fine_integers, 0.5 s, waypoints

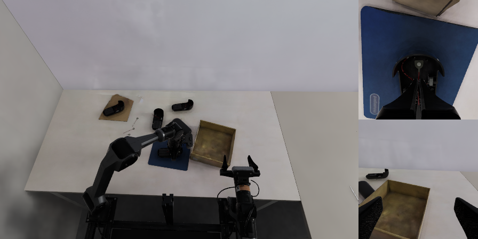R 184 -304 207, 98 -1 -17, -1 -100 4, 100. L 284 -19 48, -2 2 -100, -100 -4 1, 1. Camera -166 -36 1053, 54 -1 -84, 2 -100 2
18427,-30414,20719,23824,252,19974,9980,28357,-1858,4752,-22636,21729,385,66

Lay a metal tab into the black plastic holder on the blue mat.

18428,-30415,20723,23821,253,19974,9980,28355,-1857,4495,-22684,21711,189,0
